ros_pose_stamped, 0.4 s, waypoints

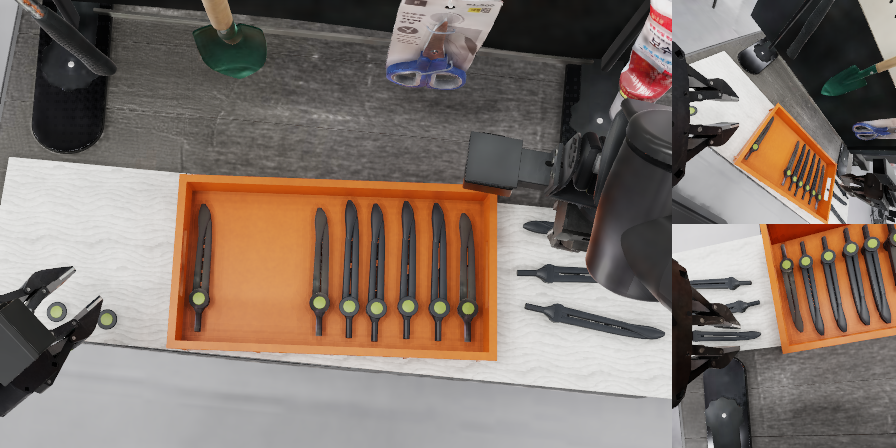R 512 -241 44, 0 -1 -100, 99 -13 0, 26. L 383 231 123, 64 -34 -68, -65 -71 -26, 30. Camera 298 -21 950, 21 2 -98, 9 -100 0
right_pose: {position: {x: 0.5125, y: -0.2408, z: 0.0436}, orientation: {x: 0.751, y: 0.660, z: -0.001, w: 0.004}}
right_gripper: {position: 0.0262}
left_pose: {position: {x: 0.3826, y: 0.2314, z: 0.1232}, orientation: {x: 0.835, y: -0.379, z: 0.397, w: 0.025}}
left_gripper: {position: 0.0304}

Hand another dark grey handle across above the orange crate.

right_pose: {position: {x: 0.5109, y: -0.2404, z: 0.0193}, orientation: {x: 0.752, y: 0.660, z: -0.001, w: 0.003}}
right_gripper: {position: 0.0253}
left_pose: {position: {x: 0.3824, y: 0.2312, z: 0.1231}, orientation: {x: 0.835, y: -0.379, z: 0.397, w: 0.025}}
left_gripper: {position: 0.0312}
